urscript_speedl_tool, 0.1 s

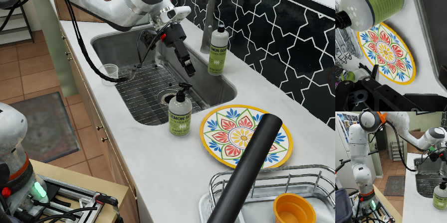R 80 499 736, 44 66 -61, 7 65 76, 88. Camera 884, 0 67 74, 100 0 0

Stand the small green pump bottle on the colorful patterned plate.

speedl(in_tool([0.052, -0.049, -0.051, -0.05, -0.06, 0.66]), a=5)
rq_move(0)
